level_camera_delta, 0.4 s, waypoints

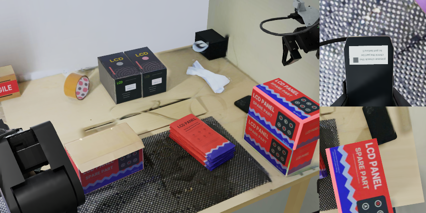R 361 470 855, -14 89 44, 95 -1 32, 98. L -293 712 612, 3 93 37, 99 2 -12, 32. Camera 779, 0 59 81, 100 0 0

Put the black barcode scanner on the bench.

R500500500 L505552485491498497496
